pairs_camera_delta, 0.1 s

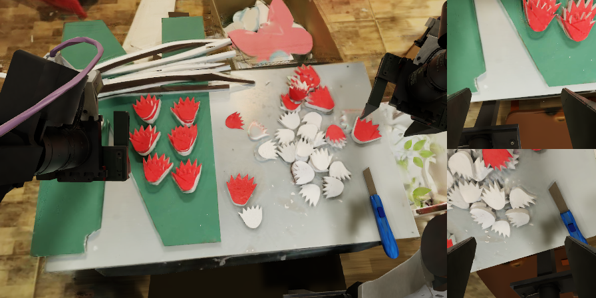R 319 -56 588, 1 17 98, 92 39 -7, 87. L -206 27 505, 3 -5 100, 100 1 -3, 87. Camera 700, 0 -37 -93

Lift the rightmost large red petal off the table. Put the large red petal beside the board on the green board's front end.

R: position x=+20 y=-14 z=+30 rotation rx=-1.9 ry=+2.5 rz=+8.7 | L: position x=+35 y=+3 z=+22 rotation rx=-0.3 ry=-1.0 rz=-1.4
